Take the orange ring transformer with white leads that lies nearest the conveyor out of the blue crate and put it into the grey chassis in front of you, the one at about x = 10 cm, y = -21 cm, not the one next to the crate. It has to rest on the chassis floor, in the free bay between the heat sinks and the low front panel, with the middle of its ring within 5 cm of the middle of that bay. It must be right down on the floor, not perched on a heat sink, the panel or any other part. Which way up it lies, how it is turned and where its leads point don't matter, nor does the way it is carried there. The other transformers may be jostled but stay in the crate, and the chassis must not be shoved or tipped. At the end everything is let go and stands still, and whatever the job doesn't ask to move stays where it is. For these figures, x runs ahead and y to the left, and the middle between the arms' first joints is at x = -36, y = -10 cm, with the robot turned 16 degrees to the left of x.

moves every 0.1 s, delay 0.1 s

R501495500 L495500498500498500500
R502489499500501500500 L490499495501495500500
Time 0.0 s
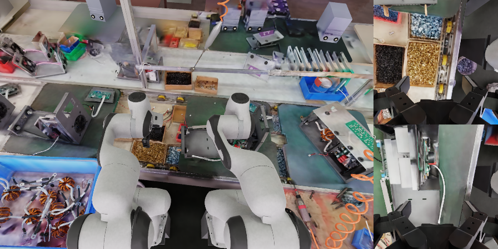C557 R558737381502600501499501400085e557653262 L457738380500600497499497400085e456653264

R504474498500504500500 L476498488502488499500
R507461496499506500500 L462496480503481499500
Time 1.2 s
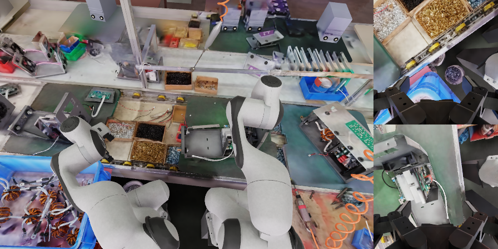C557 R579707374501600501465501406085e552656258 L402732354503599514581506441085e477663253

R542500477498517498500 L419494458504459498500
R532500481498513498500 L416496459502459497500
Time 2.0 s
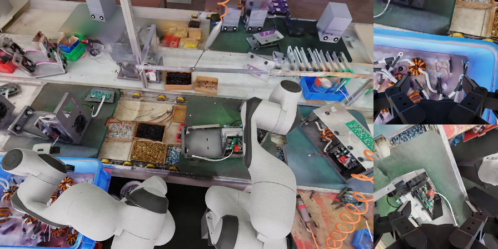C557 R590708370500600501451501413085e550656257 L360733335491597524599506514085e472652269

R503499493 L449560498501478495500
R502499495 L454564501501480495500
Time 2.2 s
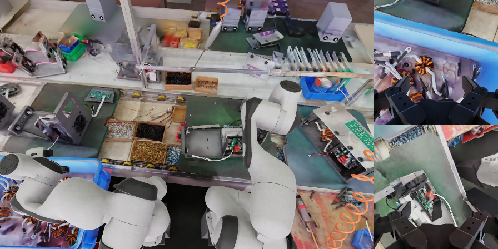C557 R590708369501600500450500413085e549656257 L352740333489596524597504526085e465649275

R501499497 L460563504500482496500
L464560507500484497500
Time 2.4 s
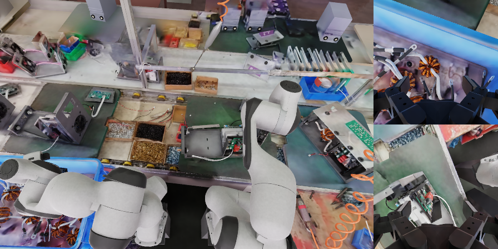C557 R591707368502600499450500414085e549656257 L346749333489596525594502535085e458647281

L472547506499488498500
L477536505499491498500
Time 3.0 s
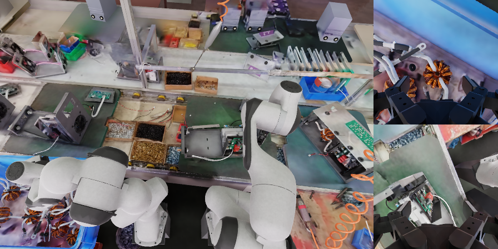C557 R591707368502600499449500414085e549657256 L338763335488597522588501548085e445646295

L496503500
L497503501
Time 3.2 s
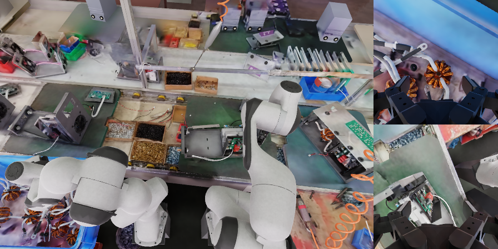C557 R591707368502600499449500414085e549657256 L338763335487597522588501548085e445646295

L497503501
L497503500
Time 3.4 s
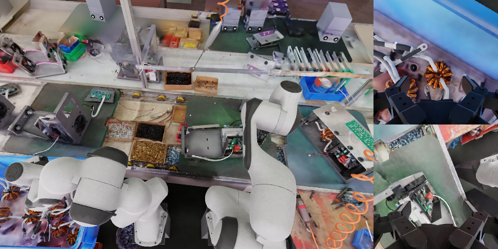C557 R591707368502600499449500414085e549657256 L338763335487596523588500548085e445646295

L497503500
L498503500
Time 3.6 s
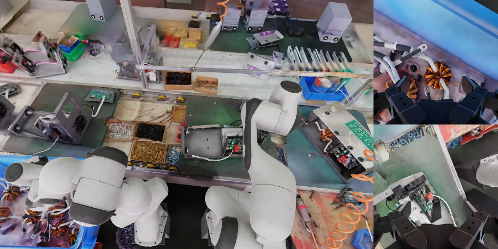C557 R591707368502600499449500414085e549657256 L338763335487596523588500548085e444646295

L499502500
hold
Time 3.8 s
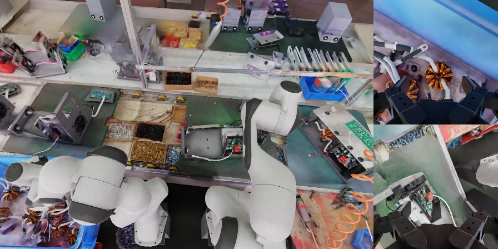C557 R591707368502600499449500414085e549657256 L337764335487597523588500548085e444646296

hold
hold
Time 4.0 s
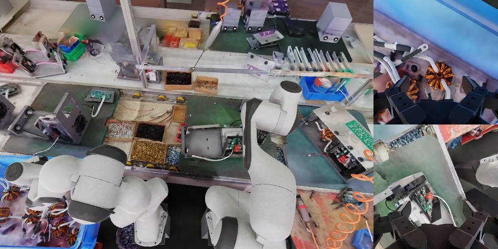C557 R591707368502600499449500414085e549657256 L337764335488597522588500548085e443646296

hold
L511502490
L521504479
L519519483
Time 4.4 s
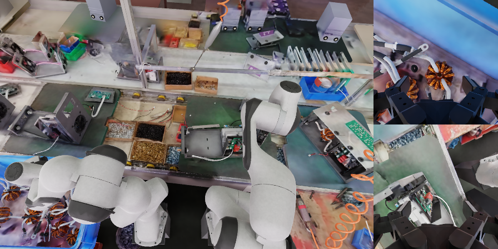C557 R591707368502600499450500414085e549657256 L337764335488597522588500548085e443646296

L516531490
L511534499
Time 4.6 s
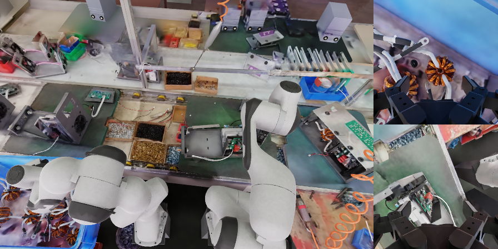C557 R591707368502600499450500414085e549657256 L339767332488597522587500549085e443646296

L506539506
L501541508
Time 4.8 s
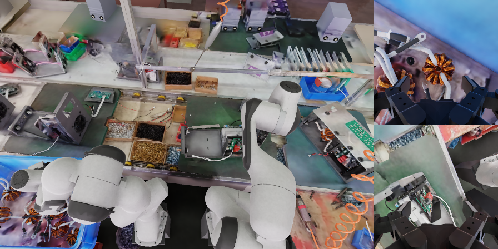C557 R591707368502600499450500414085e549657256 L340771332487596524588499548085e442646298

L498540507497500499500
L497533504496500499500
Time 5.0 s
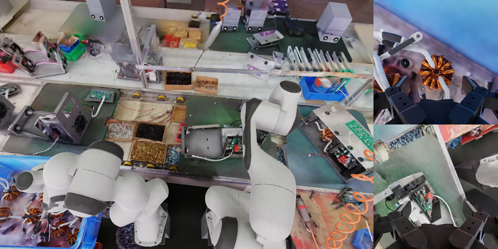C557 R591707368502600499450500414085e549657256 L341777334487596526588499548085e439647302

L495526503497500499500
L495520504
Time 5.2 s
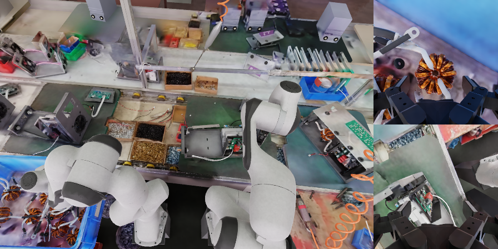C557 R591707368502600499450500414085e549657256 L341782334487596524587499549085e436648308

L496516505
L498514505
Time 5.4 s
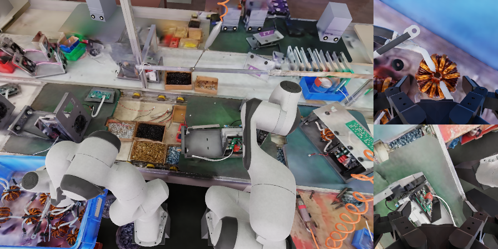C557 R591707368502600499449500414085e549657256 L340784334487596523587500549085e434649312

L499514503
L499514502
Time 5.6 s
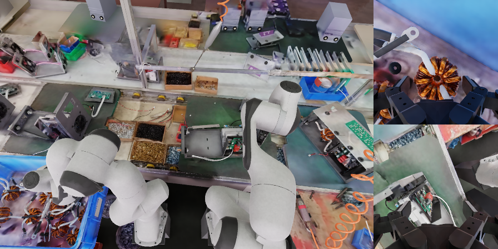C557 R591707368502600499449500414085e549657256 L339786336487596524588500548085e433649314

L499514501
L499514500
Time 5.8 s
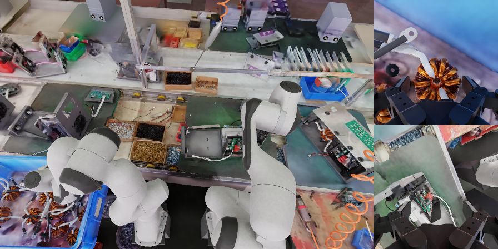C557 R591707368502600499449500414085e549657256 L339787336487596524588500548085e432650316

L499512498
L500510497
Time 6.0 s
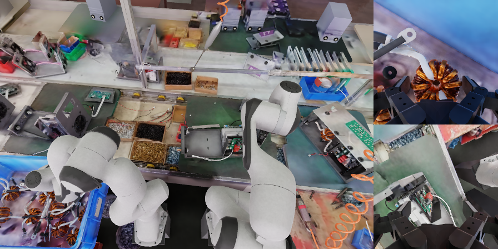C557 R591707368502600499449500414085e549657256 L339788337487596524588500548085e431651318

L500508496
L501507496
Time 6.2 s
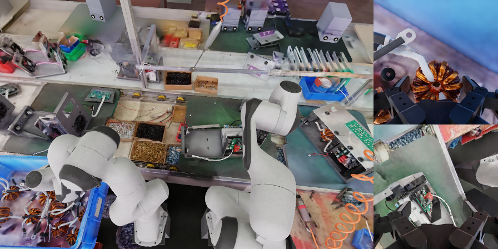C557 R591707368502600499449500414085e549657256 L339789337487596524588500548085e431651318

L501507496
L501507496
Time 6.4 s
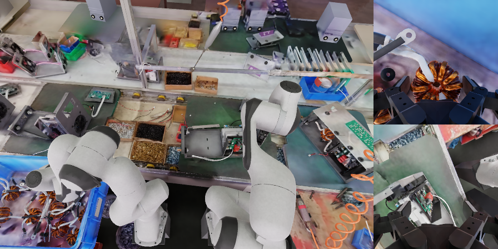C557 R591707368502600499449500414085e549657256 L339789337487596524588500548085e430651318

L501506495
L501506495
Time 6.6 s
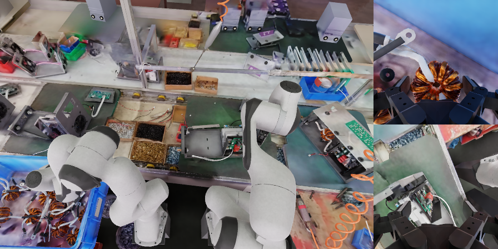C557 R591707368502600499449500414085e549657256 L339789337487596524588500548085e430651318

L501505496
L502504497
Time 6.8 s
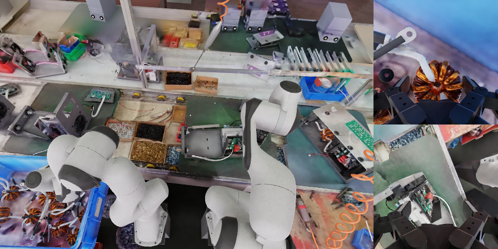C557 R591707368502600499449500414085e549657256 L339789337487596524588500548085e430651318

L502504498
L502503499
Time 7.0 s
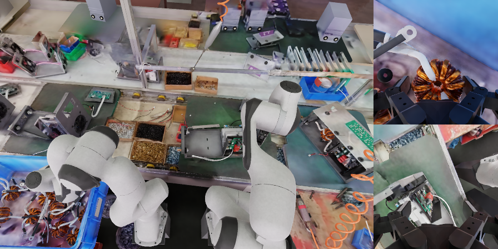C557 R591707368502600499449500414085e549657256 L339790336487596523588500548085e430651319

L501501499
hold
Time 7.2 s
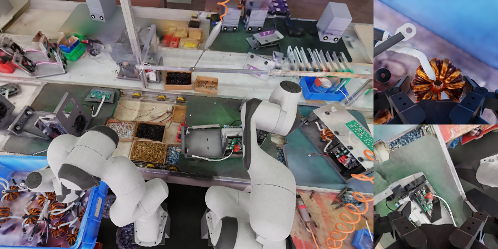C557 R591707368502600499449500414085e549657256 L339791336487597523588500548085e429652319

hold
L501498501
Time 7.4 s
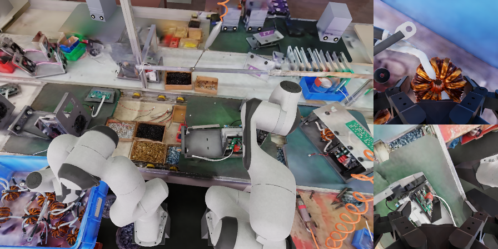C557 R591707368502600499449500414085e549657257 L339791336488597522588500548085e429652319

L501498501
L501498501
L501498501
L501498501
L501498501
L501498501500500500460
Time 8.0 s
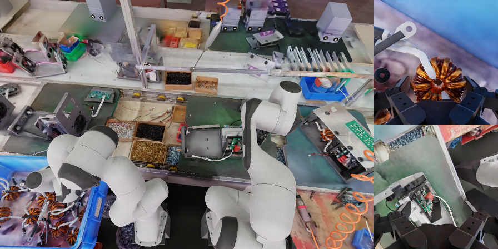C557 R591707368502600499449500414085e549656257 L339791336488597522588500548085e429652319

L501497501500500500460
L500496501500500500460
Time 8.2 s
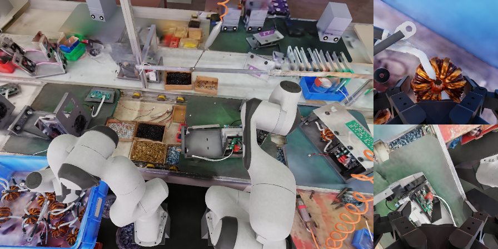C557 R591707368502600499449500414085e549656257 L339791336488597522588500548079e429652319

L500495501500500500460
L500490502500500500460
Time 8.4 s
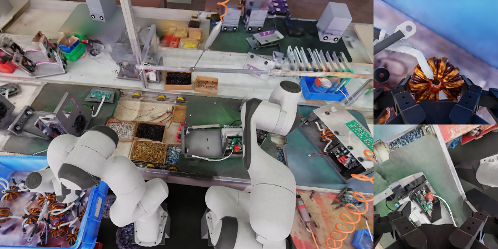C557 R591707368502600499449500414085e549656257 L339791336488597523587500548074e429652319

L500484502500500500460
L500471502
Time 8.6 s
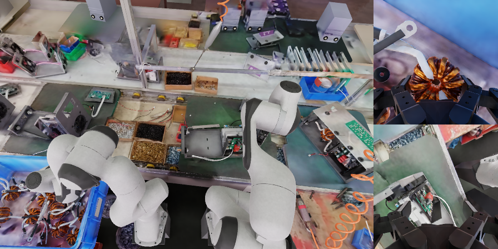C557 R591707368502600499449500414085e549656257 L339791335488597522587499549074e429652319

L500457504
L500444507503501502490
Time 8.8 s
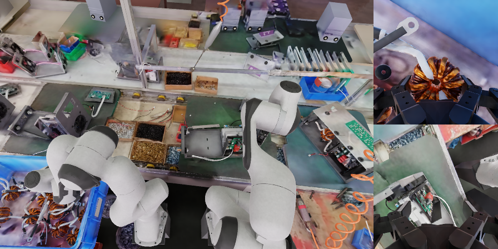C557 R591707368502600499449500414085e549656257 L339790334490598519587499549074e430651318

L500433510505501504490
L501427511507502505490
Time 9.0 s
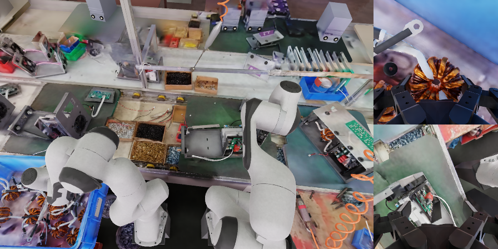C557 R591707368502600499449500414085e549656257 L339786333491598516587500550074e432650315

L502425512508502505490
L502419512509502505490
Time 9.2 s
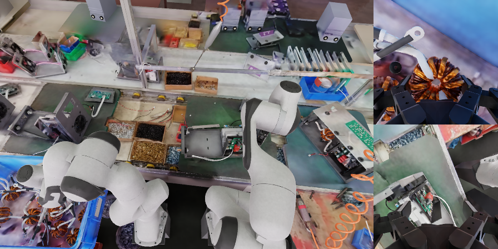C557 R591707368502600499449500414085e549656257 L339778333492599515587500550074e436648307

L500413512509501505490
L499401512508501506490
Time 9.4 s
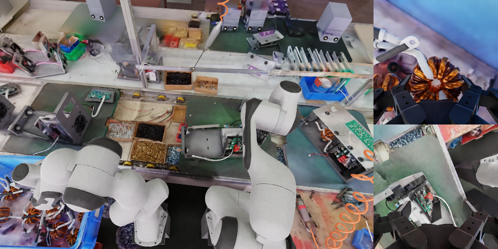C557 R591707368502600499449500414085e549656257 L340772332493598516587499549074e440646301

L497390512508501506490
L496382512507502507490
